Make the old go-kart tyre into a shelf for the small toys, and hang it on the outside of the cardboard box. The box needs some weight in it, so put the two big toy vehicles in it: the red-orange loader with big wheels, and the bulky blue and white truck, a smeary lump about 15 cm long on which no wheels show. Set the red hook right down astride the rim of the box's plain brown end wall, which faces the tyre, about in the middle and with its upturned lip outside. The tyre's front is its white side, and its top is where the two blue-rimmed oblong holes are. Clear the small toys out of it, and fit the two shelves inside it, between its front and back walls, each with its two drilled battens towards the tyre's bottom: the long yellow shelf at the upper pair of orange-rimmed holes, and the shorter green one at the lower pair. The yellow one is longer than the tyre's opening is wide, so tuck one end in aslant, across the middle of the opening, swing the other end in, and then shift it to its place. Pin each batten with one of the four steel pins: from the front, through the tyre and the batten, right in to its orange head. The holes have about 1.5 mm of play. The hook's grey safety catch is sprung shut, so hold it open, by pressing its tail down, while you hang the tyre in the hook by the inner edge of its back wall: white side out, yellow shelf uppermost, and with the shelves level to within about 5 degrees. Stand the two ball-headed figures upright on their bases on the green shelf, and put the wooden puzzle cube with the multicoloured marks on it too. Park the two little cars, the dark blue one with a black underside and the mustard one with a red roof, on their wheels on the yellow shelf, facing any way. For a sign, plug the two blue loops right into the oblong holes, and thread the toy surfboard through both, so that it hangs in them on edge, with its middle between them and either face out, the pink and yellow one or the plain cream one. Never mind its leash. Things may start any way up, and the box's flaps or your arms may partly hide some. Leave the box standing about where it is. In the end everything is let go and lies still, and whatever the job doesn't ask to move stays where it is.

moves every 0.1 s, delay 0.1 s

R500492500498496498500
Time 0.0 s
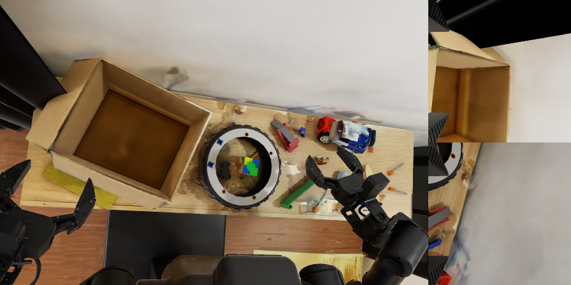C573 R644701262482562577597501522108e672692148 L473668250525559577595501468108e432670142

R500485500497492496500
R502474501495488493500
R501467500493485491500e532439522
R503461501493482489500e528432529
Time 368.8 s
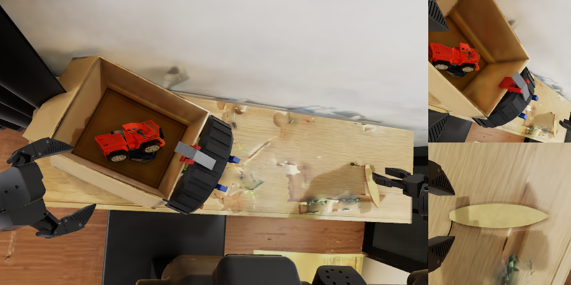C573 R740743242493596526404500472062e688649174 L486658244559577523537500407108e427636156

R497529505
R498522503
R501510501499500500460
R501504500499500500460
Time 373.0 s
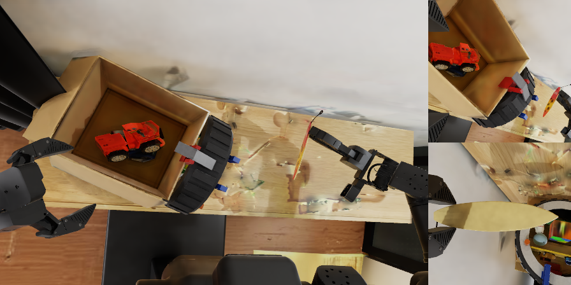C573 R636701275421529553464407497034e688646174 L486658244559577523537500407108e427636156

R439483514500505520490
R441483513501505519490
R444482512501505518490
R447485511501504515490
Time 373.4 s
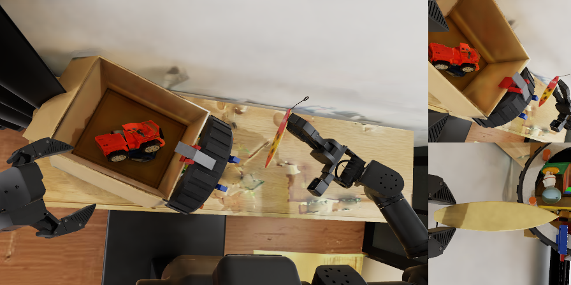C573 R610691284422503562494400497034e688653176 L486658244559577523537500407108e427636156

R450487513501503513490
R462491511500501508490
R472494509500500503490
R484495508e495521506
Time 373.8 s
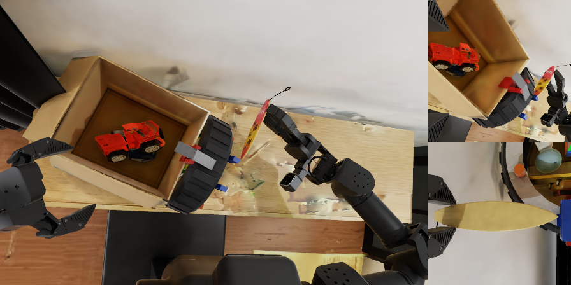C573 R593688288424492565508400497034e686664181 L486658244559577523537500407108e427636156

R488495505e495518503
R494499503
R496499502
R499499501
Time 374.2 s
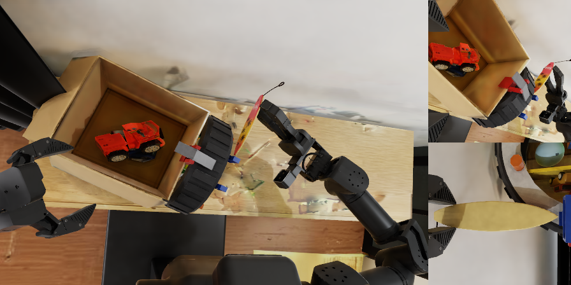C573 R588686291425491565509400496034e685670182 L486658244559577523537500407108e427636156

hold
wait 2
R499498500501499501490
R497498499
R498498499
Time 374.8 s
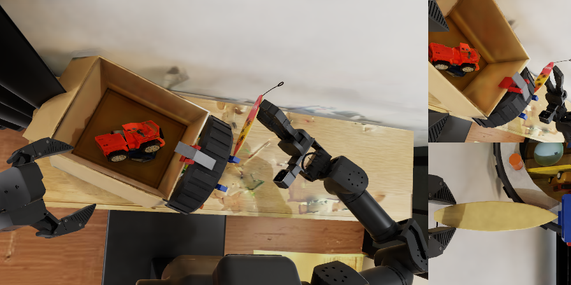C573 R587686290424491565509400496034e685671183 L486658244559577523537500407108e427636156

R498499497
R498500496
R498500497
R498500497
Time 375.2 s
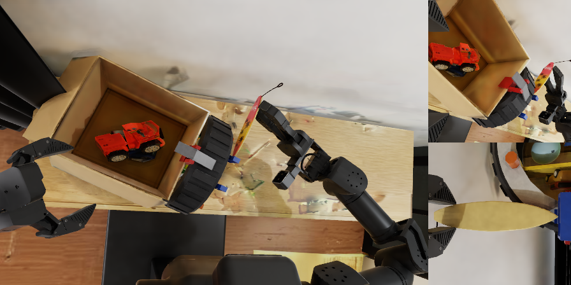C573 R587685290424490564510401496034e685671182 L486658244559577523537500407108e427636156

R498501496
R498501496
R498501496
R498501495
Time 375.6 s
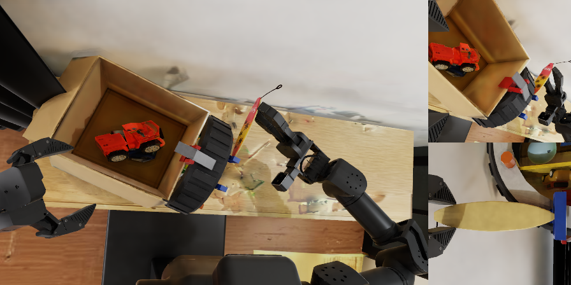C573 R586685288424490564510401496034e685670182 L486658244559577523537500407108e427636156

R498501495
R498502496
R498501496
R498501495
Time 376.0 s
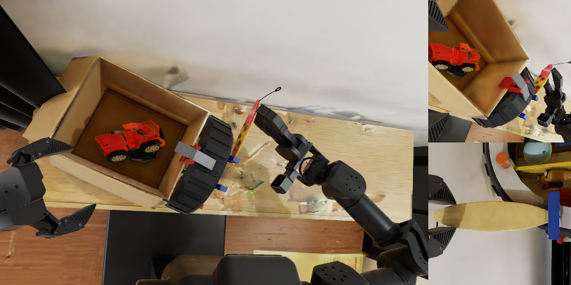C573 R585685287424490564510401496034e685669181 L486658244559577523537500407108e427636156

R498501495
R498502496
R498501495
R498501495
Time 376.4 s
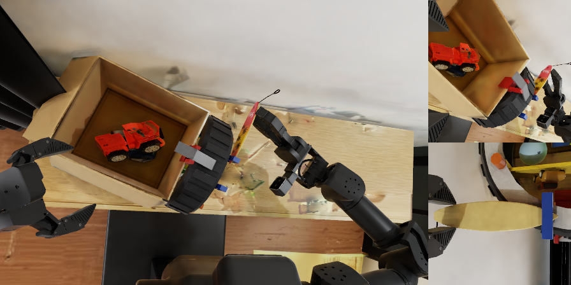C573 R584685285424490564510401496034e686668181 L486658244559577523537500407108e427636156

R498501495
R498501496
R498501495
R498502495
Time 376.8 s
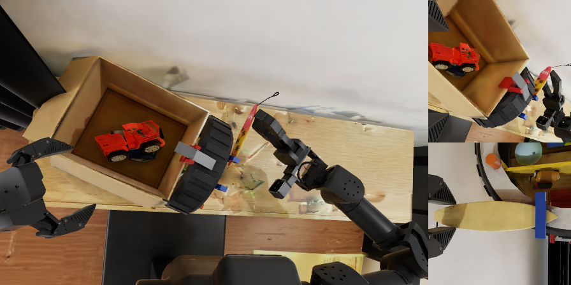C573 R583685283424490564510401496034e686667180 L486658244559577523537500407108e427636156

R498502495
R498501496
R498501496
R498501495
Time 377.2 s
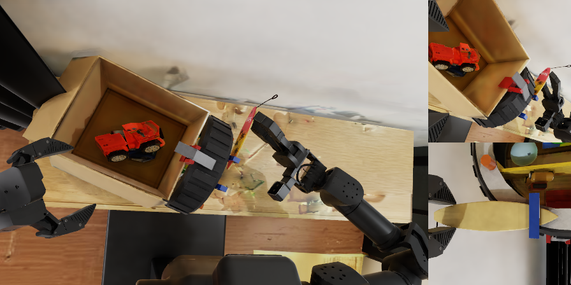C573 R583685282424490564510401496034e686666180 L486658244559577523537500407108e427636156

R498501494
R498501495
R498501496
R498501496
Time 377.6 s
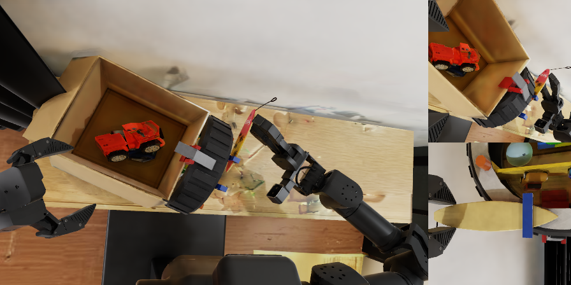C573 R582685280424490564510401496034e686665179 L486658244559577523537500407108e427636156

R497501495
R498501495
R498501495
R498501495
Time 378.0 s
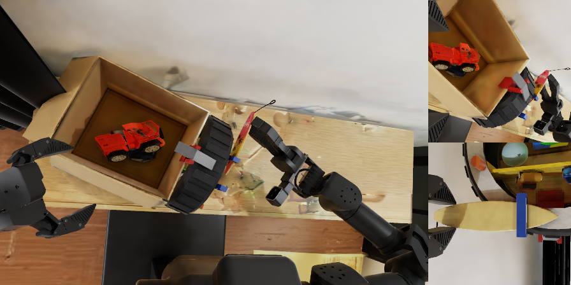C573 R581685278424490564510401496034e687664179 L486658244559577523537500407108e427636156

R497501495
R498501496
R498501496
R498501495
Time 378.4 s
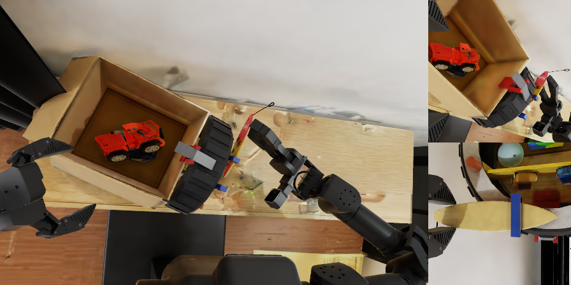C573 R580685277424490564510401496034e687664178 L486658244559577523537500407108e427636156

R498501494
R498502496
R498502496
R498501495
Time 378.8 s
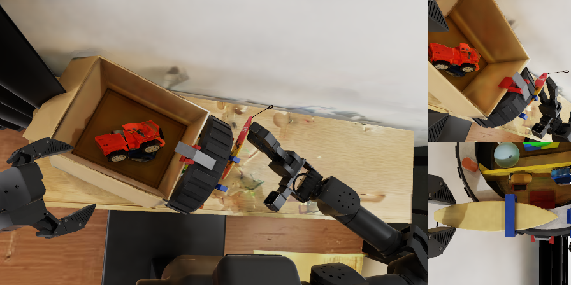C573 R579685275424490564510401496034e687663178 L486658244559577523537500407108e427636156

R498500494
R498501496
R499501498
hold
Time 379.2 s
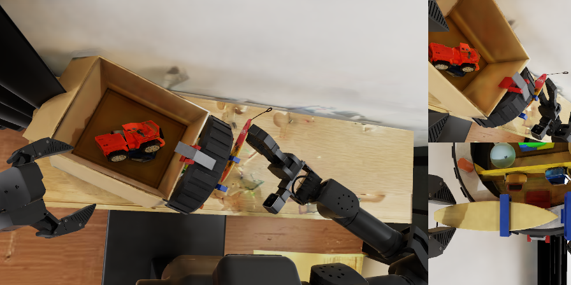C573 R579685273424490564510401496034e687662178 L486658244559577523537500407108e427636156

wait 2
R499501498
R498502496
R498502495
R498501495
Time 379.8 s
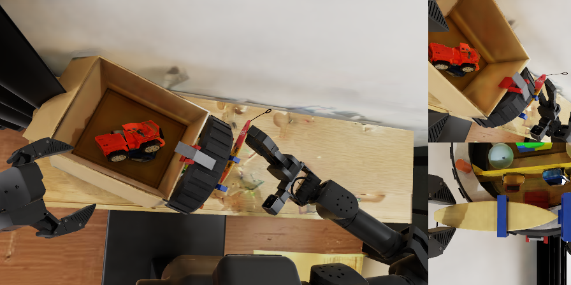C573 R578685273424490565510401496034e687662177 L486658244559577523537500407108e427636156

R498500495
R498500496
R499501497
R498501496
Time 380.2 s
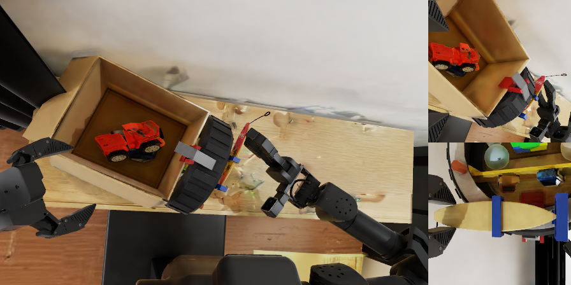C573 R578686271424490564510401496034e687661177 L486658244559577523537500407108e427636156

R498500496
R498500495
R498500496
R497501495
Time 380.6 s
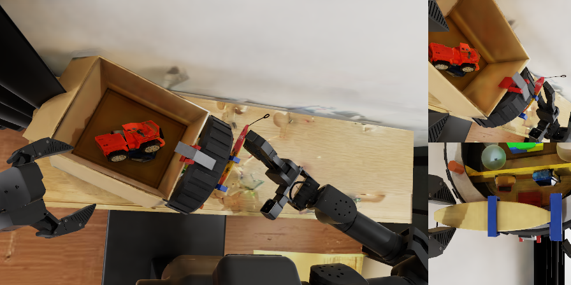C573 R577685269424490565510401496034e687660177 L486658244559577523537500407108e427636156

R498501496
R498500495
R498500495
R497500495
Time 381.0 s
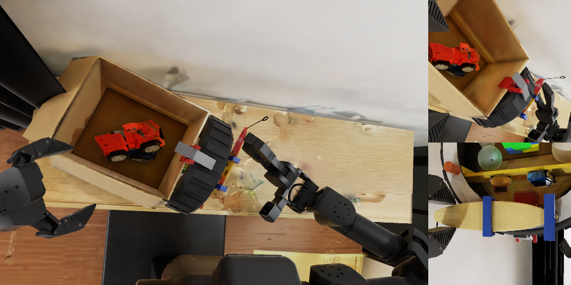C573 R576685267424490565510401496034e687660176 L486658244559577523537500407108e427636156

R498501496
R498501496
R498500495
R497500495
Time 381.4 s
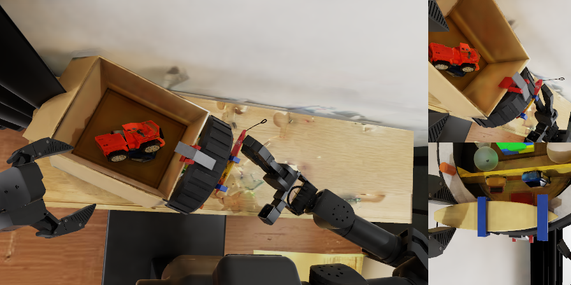C573 R575686266424490565510401496034e688660176 L486658244559577523537500407108e427636156

R497500496
R498501496
R497501495
R497500495
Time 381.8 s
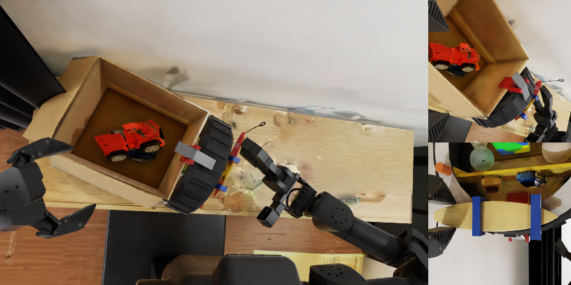C573 R574685264424490565510401496034e688659176 L486658244559577523537500407108e427636156

R498500496
R498501496
R498501495
R497500495
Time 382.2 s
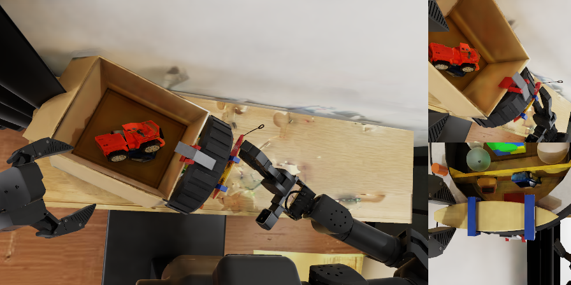C573 R573686262424490565510401496034e688659176 L486658244559577523537500407108e427636156

R498500496
R498500495
R498501495
R497500495
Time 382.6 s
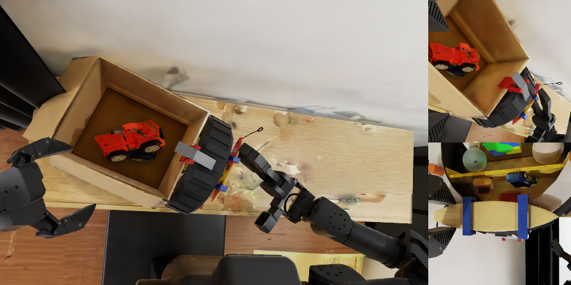C573 R572685261424490565510401496034e688659176 L486658244559577523537500407108e427636156

R498500496
R498502496
R498504497
R499504498
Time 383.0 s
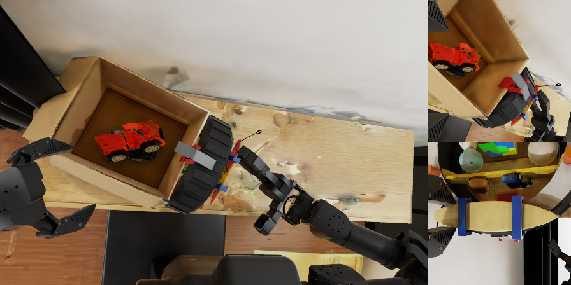C573 R572686259424490564509401496034e688659175 L486658244559577523537500407108e427636156

R499502499
hold
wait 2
R500501500499500500520
R500501500499500500520
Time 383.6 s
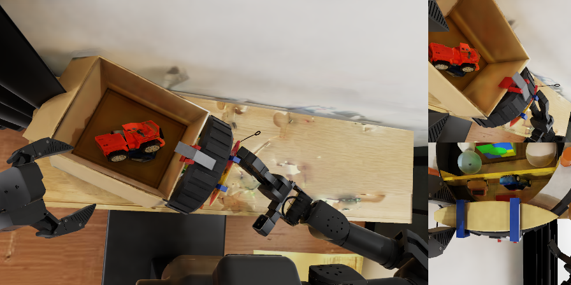C573 R571686259424490564510401496035e688659175 L486658244559577523537500407108e427636156

R500500500499500500517
R500500500500500500507
hold
hold
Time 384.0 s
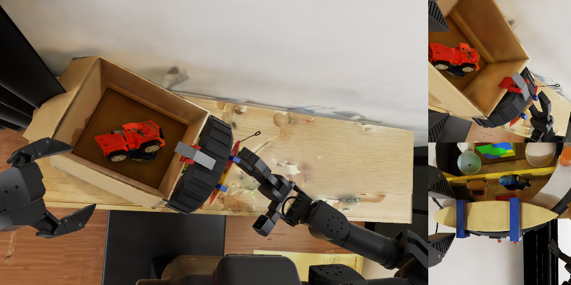C573 R571687259424490565510401497052e688659175 L486658244559577523537500407108e427636156

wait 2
R508502497
R515504494
R520508493
R521508492
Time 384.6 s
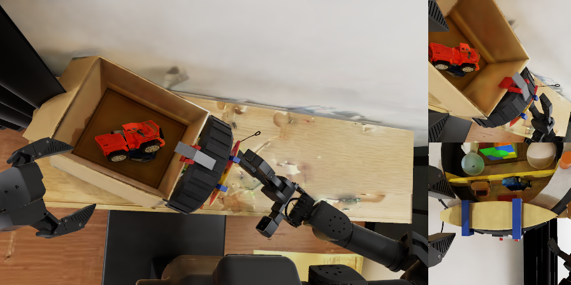C573 R575687257424489564510401495052e688654175 L486658244559577523537500407108e427636156

R527509490
R532510488
R529511490
R528511490
